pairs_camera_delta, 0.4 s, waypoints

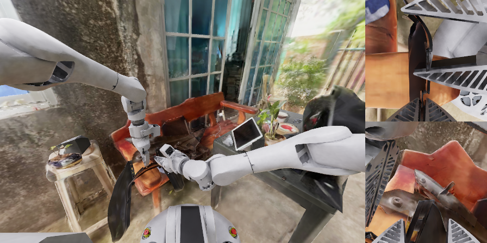R -125 174 729, -57 -2 82, 63 -65 43, 51. L -190 220 700, 2 89 45, 61 34 -71, 5. Base. Camera 548, -2 -89 -45

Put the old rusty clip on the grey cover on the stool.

R: position x=+1 y=+0 z=+1 rotation rx=-0.5 ry=+0.2 rz=+0.4 grip=-6 | L: position x=-1 y=-15 z=-6 rotation rx=+0.7 ry=+0.0 rz=+0.0 grip=-5 | base forward=+0 left=+0 turn_left=+0.0
